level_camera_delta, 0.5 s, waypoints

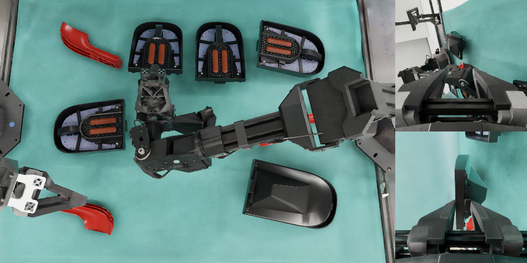R -78 687 287, -1 38 92, -5 92 -38, 21. L -178 538 22, 82 54 -20, -53 84 14, 40. Camera 791, 1 97 23, 100 -1 0

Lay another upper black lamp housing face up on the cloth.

R502493505504500499479 L500500500500500500499
